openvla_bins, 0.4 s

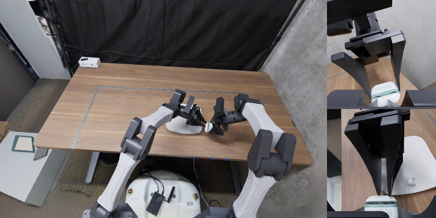R 248 98 858, -73 26 63, 28 -73 63, 58. L 210 78 864, 92 38 -12, -39 83 -39, 18. Camera 826, 3 -62 -78

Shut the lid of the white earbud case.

127 128 128 128 127 127 166 127 129 129 128 127 127 59
